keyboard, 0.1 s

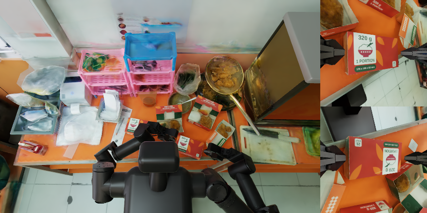R 300 1239 245, -51 83 24, 32 -8 94, 0. L 81 1238 324, 57 80 -17, -34 4 -94, 0. Camera 1300, 0 91 42, 100 0 0

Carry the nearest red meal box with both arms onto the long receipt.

R> f3 L> f3
